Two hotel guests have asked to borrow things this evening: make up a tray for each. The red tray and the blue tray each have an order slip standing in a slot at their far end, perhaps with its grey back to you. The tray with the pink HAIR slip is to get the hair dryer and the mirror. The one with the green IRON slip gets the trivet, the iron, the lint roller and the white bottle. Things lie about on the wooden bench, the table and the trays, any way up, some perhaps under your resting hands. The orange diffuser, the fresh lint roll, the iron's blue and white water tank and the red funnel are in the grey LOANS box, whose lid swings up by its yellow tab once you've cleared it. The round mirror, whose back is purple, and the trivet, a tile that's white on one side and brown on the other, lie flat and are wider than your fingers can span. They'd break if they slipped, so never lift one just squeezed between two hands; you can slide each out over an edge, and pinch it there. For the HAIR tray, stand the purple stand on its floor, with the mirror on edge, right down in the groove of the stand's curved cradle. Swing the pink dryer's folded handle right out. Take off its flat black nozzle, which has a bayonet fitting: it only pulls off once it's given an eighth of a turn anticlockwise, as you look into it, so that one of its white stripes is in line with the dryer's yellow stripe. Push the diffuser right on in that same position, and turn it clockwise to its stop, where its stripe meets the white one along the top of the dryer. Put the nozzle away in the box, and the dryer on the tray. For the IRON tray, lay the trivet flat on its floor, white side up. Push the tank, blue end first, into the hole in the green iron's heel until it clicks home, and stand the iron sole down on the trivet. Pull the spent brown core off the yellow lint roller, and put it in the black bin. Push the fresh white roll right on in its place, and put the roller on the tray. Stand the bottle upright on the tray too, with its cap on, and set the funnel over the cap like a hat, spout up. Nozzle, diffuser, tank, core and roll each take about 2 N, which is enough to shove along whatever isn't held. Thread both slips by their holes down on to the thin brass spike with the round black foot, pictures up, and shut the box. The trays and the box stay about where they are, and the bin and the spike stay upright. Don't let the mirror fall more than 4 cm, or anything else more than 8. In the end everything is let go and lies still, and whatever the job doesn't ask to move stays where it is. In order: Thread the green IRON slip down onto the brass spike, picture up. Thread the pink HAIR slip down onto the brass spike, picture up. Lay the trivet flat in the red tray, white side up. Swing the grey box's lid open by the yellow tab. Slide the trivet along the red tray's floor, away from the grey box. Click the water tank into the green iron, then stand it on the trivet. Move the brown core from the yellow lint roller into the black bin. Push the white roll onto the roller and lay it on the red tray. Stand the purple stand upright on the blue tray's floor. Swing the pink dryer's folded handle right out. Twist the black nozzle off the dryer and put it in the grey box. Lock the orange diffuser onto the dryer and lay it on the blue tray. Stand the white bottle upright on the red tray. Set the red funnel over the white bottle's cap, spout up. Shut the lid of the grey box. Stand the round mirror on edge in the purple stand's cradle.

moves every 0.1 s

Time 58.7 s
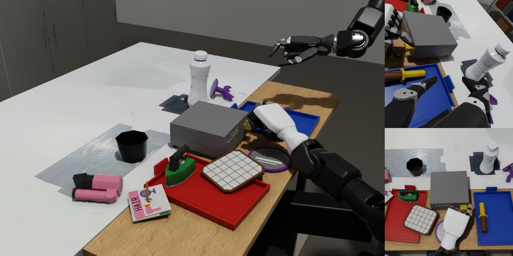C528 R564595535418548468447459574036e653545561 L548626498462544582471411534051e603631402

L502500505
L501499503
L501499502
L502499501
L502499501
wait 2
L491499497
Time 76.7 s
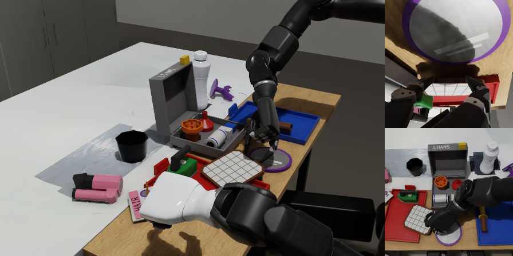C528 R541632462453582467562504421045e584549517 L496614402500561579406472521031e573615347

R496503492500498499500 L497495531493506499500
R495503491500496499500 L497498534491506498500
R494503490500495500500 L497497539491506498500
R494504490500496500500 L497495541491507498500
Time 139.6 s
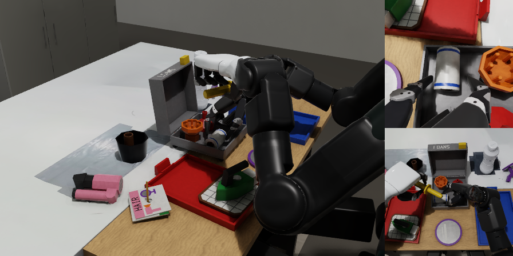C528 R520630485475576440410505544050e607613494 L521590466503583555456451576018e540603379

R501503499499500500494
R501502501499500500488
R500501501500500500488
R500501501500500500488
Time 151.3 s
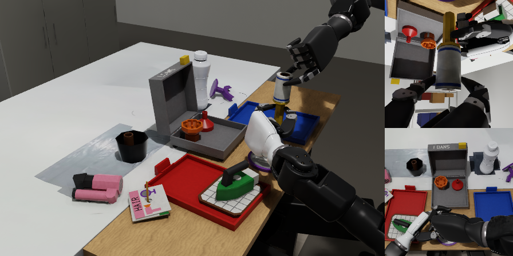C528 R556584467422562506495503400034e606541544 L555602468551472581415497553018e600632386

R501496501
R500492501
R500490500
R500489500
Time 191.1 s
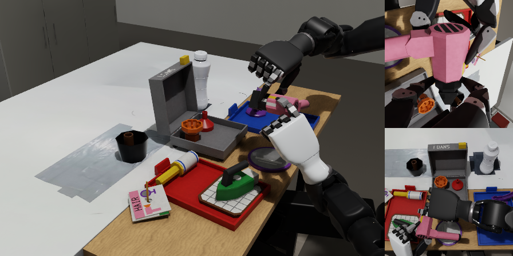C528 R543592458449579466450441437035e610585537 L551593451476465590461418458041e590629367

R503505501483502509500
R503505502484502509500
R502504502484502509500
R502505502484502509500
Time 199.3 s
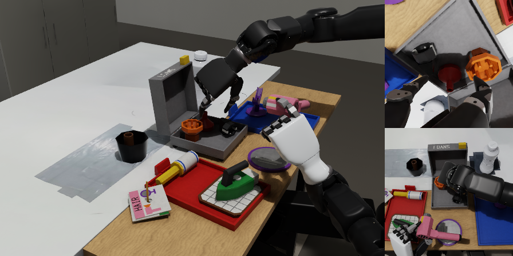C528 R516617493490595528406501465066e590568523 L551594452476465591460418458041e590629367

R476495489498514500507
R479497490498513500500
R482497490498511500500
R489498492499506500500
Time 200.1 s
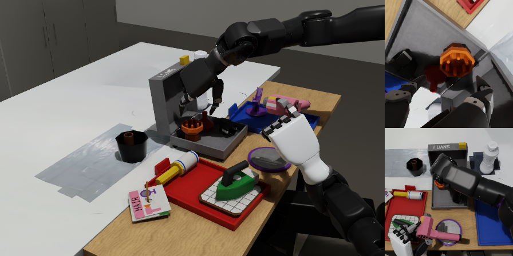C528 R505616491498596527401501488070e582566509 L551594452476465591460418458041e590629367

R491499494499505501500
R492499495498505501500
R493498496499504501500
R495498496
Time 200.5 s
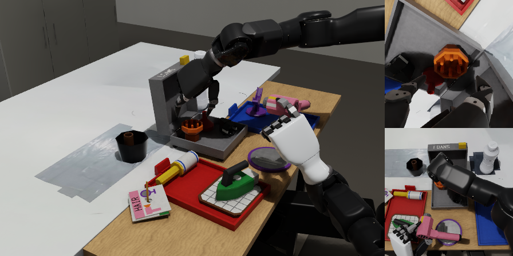C528 R503617490500596527400501494070e580566505 L551594452476465591460418458041e590629367

R497498497
R498498498
R498499499
R498499499
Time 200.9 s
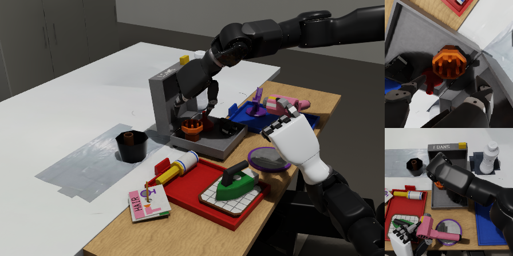C528 R503616490499596527400501494070e580566504 L551594452476465591460418458041e590629367

hold
hold
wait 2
R501510501500501500500
R502521503500502499500
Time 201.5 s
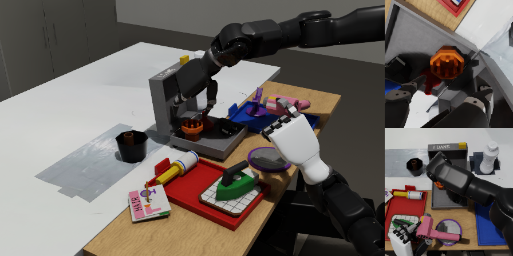C528 R502617490498597526400499495070e580566503 L551594452476465591460418458041e591629367

R502526503 Le515503505
R503528503 Le520504507
R503520501 L499502500
R503515500
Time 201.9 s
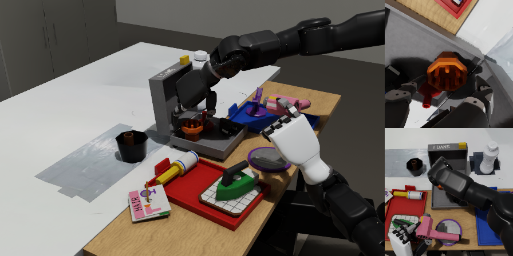C528 R502624491499597526400500497070e580570502 L551594451476465590460419458041e595630368

R502509500500499499494 Le514502506
R502505500500499499494 Le514502506
R502503500500499499488
R502503500500499499488
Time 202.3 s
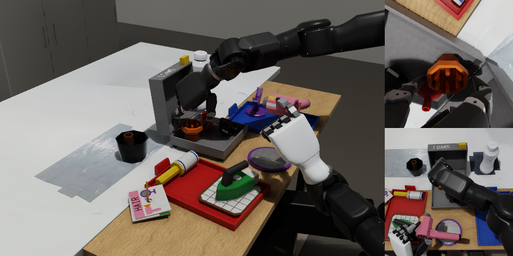C528 R502625491499597525400500497061e580570502 L551594452476465590460419458041e597630369

R501503500500499499488
R501503500500499500488
R501502500500500500488
R501502501500500500494
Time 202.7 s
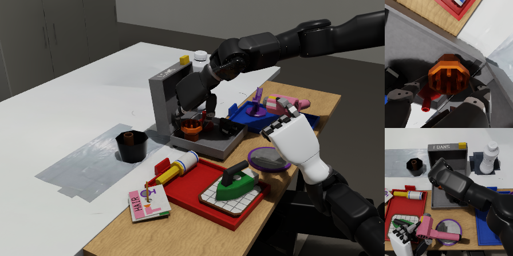C528 R502626491499597526400500496054e581571502 L551593452476465590460419458041e598630369

R501502501500500499494
R501498501500500500494 L497496498503506496500
R501494501500500500504 L493492496505513491500
R500483501 L491489494506515489500
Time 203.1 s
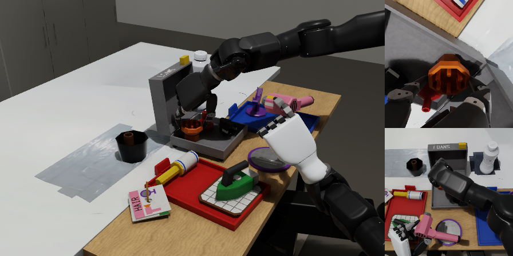C528 R503625490500597525400501495054e581570503 L550593451482463591447425459041e596630368

R499472502e499491505 L490487493506515491500e492497491
R501466500496497504500e505495520 L491487493505516491500e490496490
R505466496492492507500 L489488492505515490500
R511474501490490508500 L490488492504516491500
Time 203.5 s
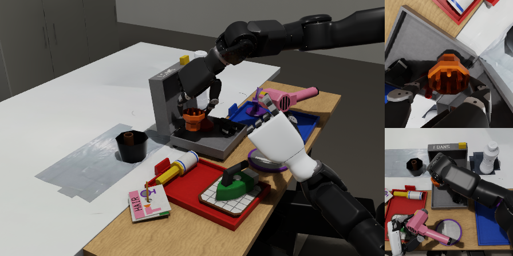C528 R504614487492598518401495488053e583570509 L546589449496457590428439468041e591628363

R514482506489490508500 L490488492504516491500
R515486506487489508500 L490488492504516491500
R515487504487489508500 L490489492504516492500e463482478
R516487504486489507500 L490490493504517492500e462480479
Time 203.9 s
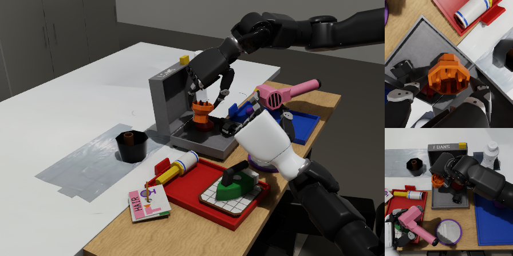C528 R510608485480598498406481474053e591574523 L541586446509451586413454483041e582624357

R517486502486489506500 L490491494504517492500
R517485502485491505500 L490493495506516493500
R517485500484491504500 L490495495507516492500
R517486498484492503500 L490497496507516492500
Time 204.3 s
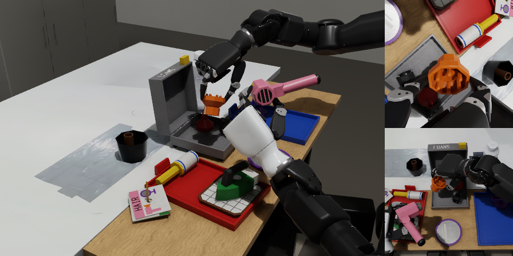C528 R516602483476593473412468466053e599579530 L539583446527445579407463505041e579622357

R517486497483493501500 L486497486512512487500
R517485494482495499500 L485500487512510487500
R515485494482496498500 L489501494509513490500e501504513
R513485492482499497500 L490499495508514491500
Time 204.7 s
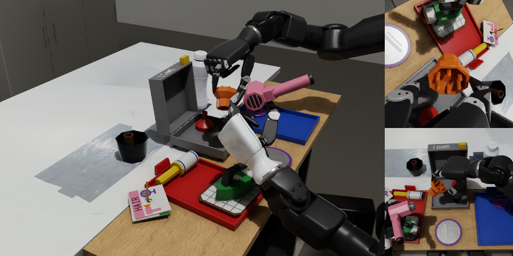C528 R523596479481583448414460469053e604583533 L535583442529429564404478519041e589628367

R512485490482502495500 L490498496508515490500
R511486488483504494500 L492499496506516491500e491499504
R510487487483505493500 L492499496504517491500e493500505
R511487487483507492500 L490497493505516490500
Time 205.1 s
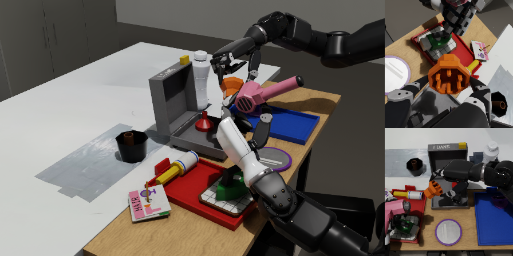C528 R526590476483569430409462485053e608588532 L532583440530419550408490539041e586628367

R512487485484507492500 L492497494505516491500
R513486483485508493500 L495499497502509495500e497501506
R512486482486510493500 L497499500499503499500e504504511
R513484481487513494500 L499498500
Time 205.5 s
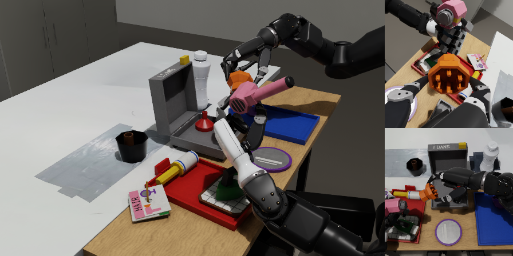C528 R530586472477559423405469505053e610597526 L530582438530416545413495548041e585628369

R515484480489514495500
R517486465478511500500
R514492468482506501500 Le505503510
R510495477489499501500 Le505503510
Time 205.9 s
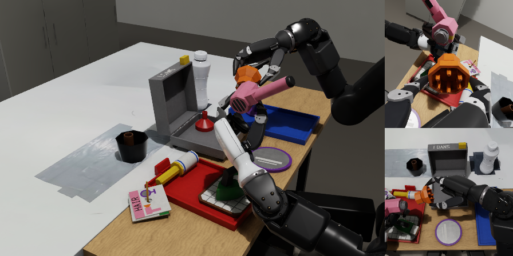C528 R534582466466547419407470522053e608613496 L530582439530416545413495549041e586629370

R503498491497498500500
R501498498
R501498499
R500497499
R500497499
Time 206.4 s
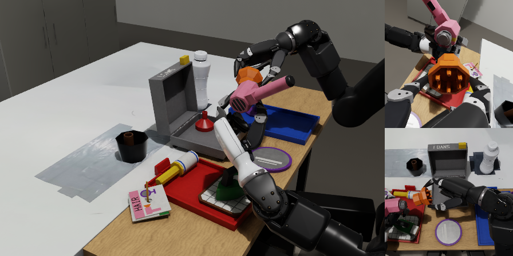C528 R534582465467546418407471521053e608613494 L530582438530416545413495549041e586629371

hold
hold
hold
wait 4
R501498501504498507500 L507497498504506497500
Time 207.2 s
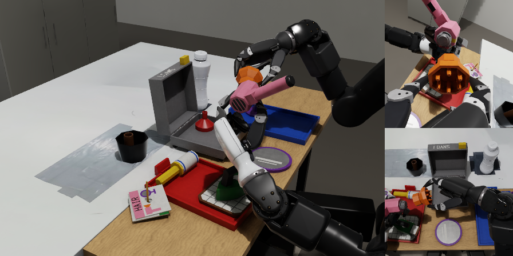C528 R534582465467546418407469520053e608613495 L530582438530415544413495550041e587629372

R502496501507496514500 L514494497507511494500
R501496503509495517500e511502523 L517493497509514493500
R501498504509495516500e512501530 L518494497509514492500
R502502508511496515500 L511497498505508495500
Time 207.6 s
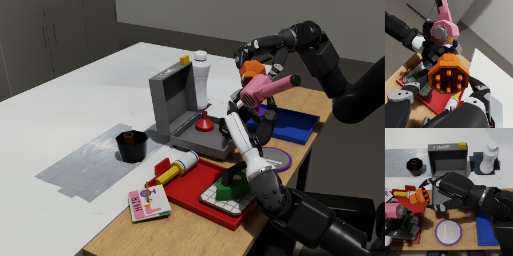C528 R536577464462547420416446508053e610613501 L536578437529409529423495563041e588630372

R502501508511496516500 L505500499501503498500
R502499504510496516500
R502499502509495516500e508497523
R503498501509495517500e508495525
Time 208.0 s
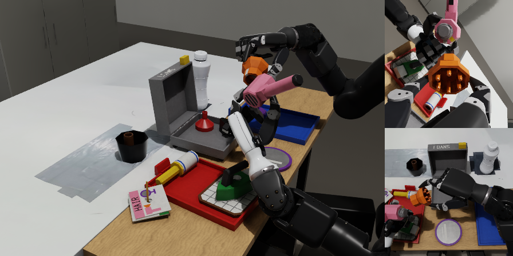C528 R537575463457547423432427494053e613613507 L537578437529408528424495565041e589630372

R502500505511496516500
R503498504511496516500
R503496502510495517500
R504496500510494517500e504488527
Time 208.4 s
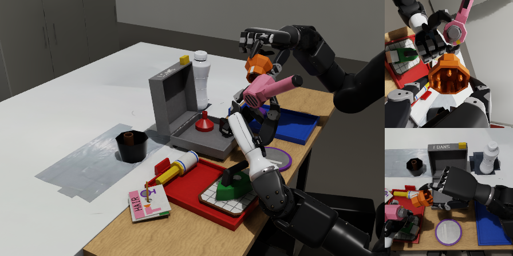C528 R539573463451546426452415479053e614610514 L537578437529408527424496565041e589630371

R503496500510495516500e507478542
R504498503512496516500
R505498506513496517500
R506498505513495517500e505455551
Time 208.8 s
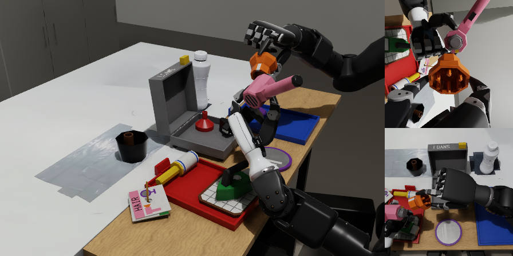C528 R541571461446542427475409466053e616601528 L537578437529408527424496565041e589630371

R505498506513496517500e503455543
R504496506513496517500
R504495505512496517500
R506495502512495517500
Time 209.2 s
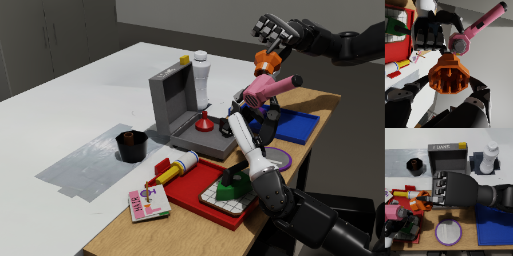C528 R544570461441540430499413451053e617588539 L537578437528408527424496565041e589630371

R507496500511494517500e498471516
R507496499511494517500
R505496501511495517500
R506496500510495517500
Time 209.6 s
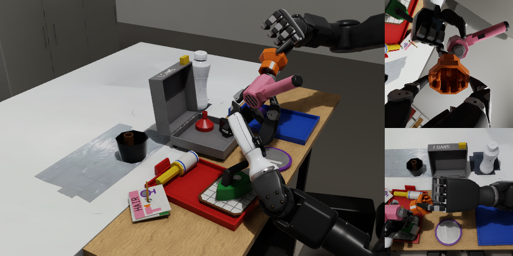C528 R546568460436535431524424440053e615580543 L537578437528408527424496565041e589630371

R507498498510494516500e497477508
R507499497510494516500e496475508
R504497500510495517500
R504496499510494517500
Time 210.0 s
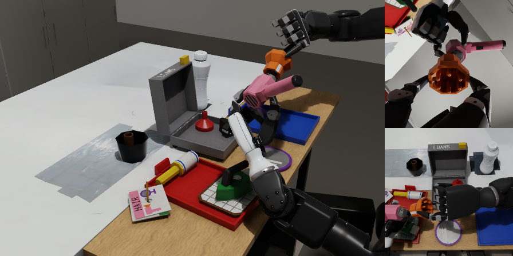C528 R549568458435530430545441433053e614574545 L537578437528408527424496565041e589630371

R504497498509494517500e495478504
R503498498509494517500e494474504
R502498499510494517500
R501497499510495517500
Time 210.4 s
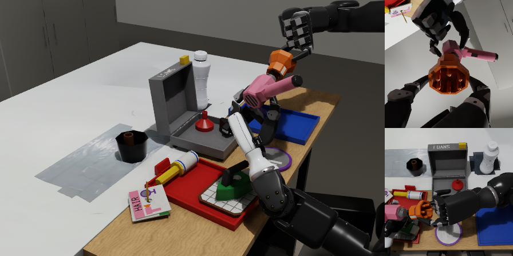C528 R551568457435524428562463431053e612567546 L537578437528408527424496565041e589630371

R501497498509495517500
R502498496509494517500e493479500
R501499496509494516500e493478500
R501499497511494517500
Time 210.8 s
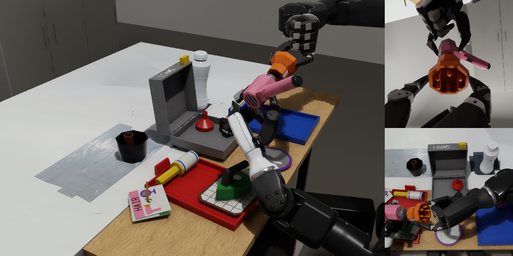C528 R552569455435518426574489433053e610561546 L537578437528408527424496565041e589630371

R500497498510494518500
R500498496509494517500
R500499496509494516500
R501499497505496510500
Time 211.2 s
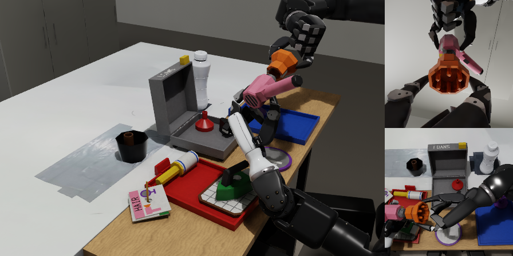C528 R552568454437512423578514439053e608558545 L537578437528408527424496565041e589630371

R500499499502498503500
hold
hold
R500502501
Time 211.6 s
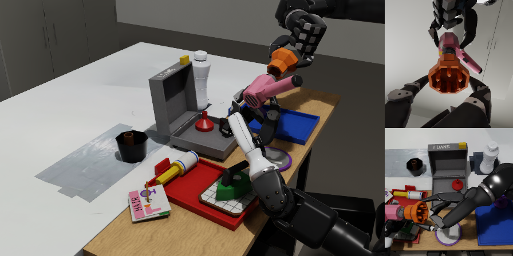C528 R552568454438512423578516440053e607557545 L537578437528408527424496565041e589630371

R500502501
hold
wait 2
R497503497
R495505493500501501500
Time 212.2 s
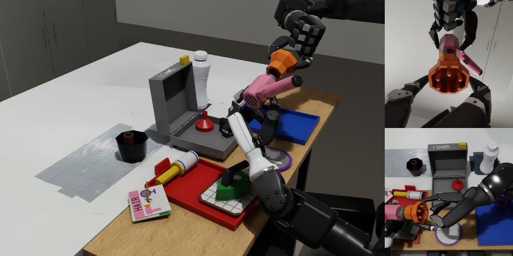C528 R551569454438513423578517440053e607557544 L537578437528408527424496565041e589630371

R494505490
R494504490
R495502494
R495502495
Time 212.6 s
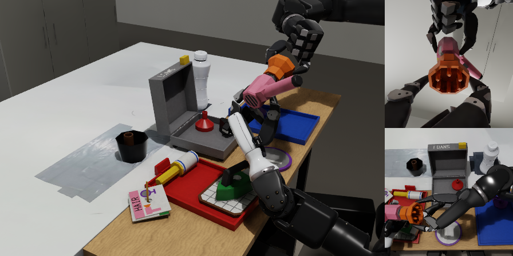C528 R549570451438513422578517440053e604558542 L537578437528408527424496565041e589630371

R495502495
R496502495
R495502494
R494503494
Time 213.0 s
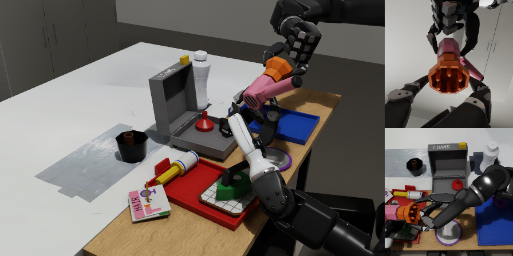C528 R548571449438513422578517440053e603559541 L537579437528408528424496564041e589630371

R495503494
R497501496
R498501498
R499501498
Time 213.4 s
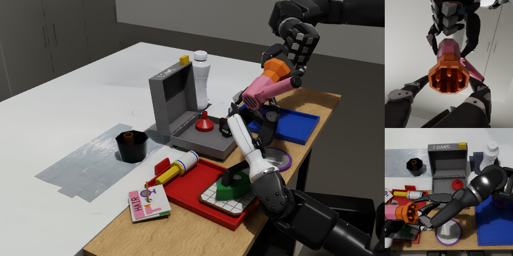C528 R547571448438512423578517440053e602559540 L536579437527408528423497564041e589630371

R499501498
R499500498
R499501498
R499501498
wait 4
R500500500495504494500
R501499501490507489500
R501500503488508486500 L501500502
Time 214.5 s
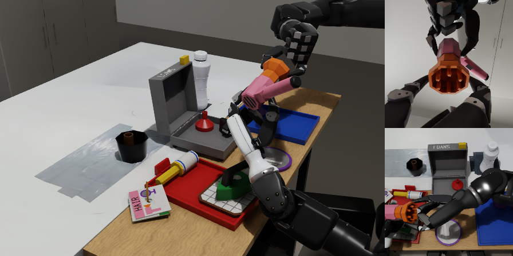C528 R547571448435512425576505435053e603562541 L536578436527408528423496564041e589630371

R502501503487508485500 L501500502
R501502503487508485500 L501501502
R501502503488508485500
R501502502488508486500
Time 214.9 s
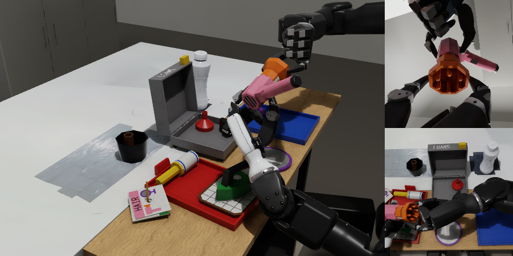C528 R547570448429513431566478428053e607569542 L536578437528408528423496564041e589630371

R501501502487508486500
R501502502487508485500
R501502502487508485500
R501501501489506488500
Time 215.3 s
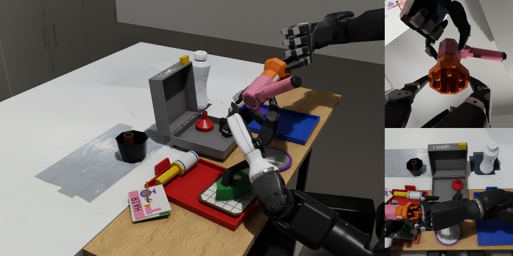C528 R547571449425516436552455428053e610575542 L536579437528408528424496565041e589630371

R501501500491505491500
R501500500493504493500
R501499500494503494500
R501499500496501497500
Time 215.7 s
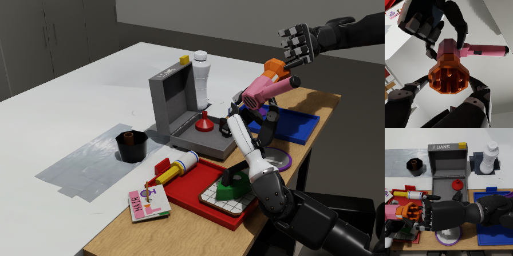C528 R547571449423518438544445429053e611579541 L536579437528408528424497565041e589630371

R500499500498501498500
L500498499
L500498499
hold
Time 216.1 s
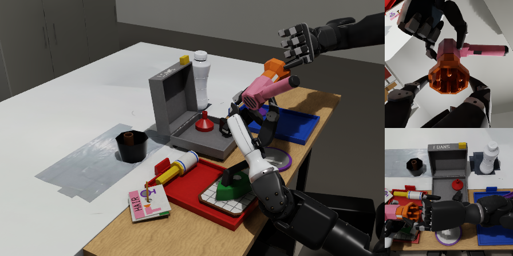C528 R547571449423518439543444429053e612579541 L536579437528408528424497565041e589630371

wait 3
R503497505
R506497508
R505498508500500500527
R503498505500500500527 L498501498
